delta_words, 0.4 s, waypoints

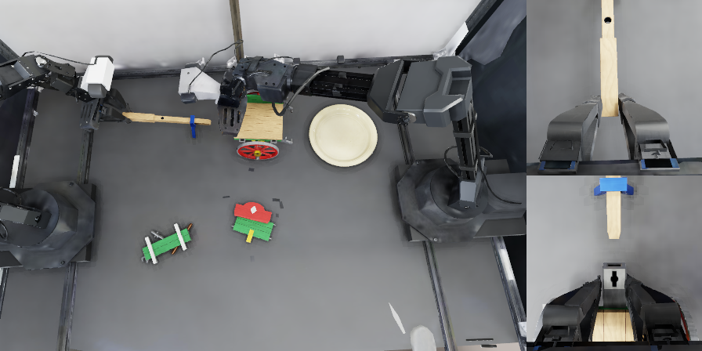R -94 736 380, -28 96 1, 3 0 100, 22. L -338 725 388, 53 85 -3, -4 -1 -100, 16. Camera 810, -1 95 31, 100 1 0

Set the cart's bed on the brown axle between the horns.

R down 4 tipleft 3 close 22 L right 0 tipaway 0 close 16
